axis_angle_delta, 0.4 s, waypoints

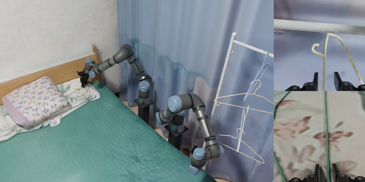R 442 -800 90, 40 4 -92, 24 -97 7, 24. L 53 682 213, -97 -23 -1, 1 -8 100, 30. Camera 1254 1326 1598, -48 -65 -58, -81 59 0

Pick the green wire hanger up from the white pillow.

right position: 0.0 0.0 -0.1; gripper: 0.0
left position: 0.0 0.0 0.0; rotation: -0.87 0.11 0.49 0.4; gripper: 3.0
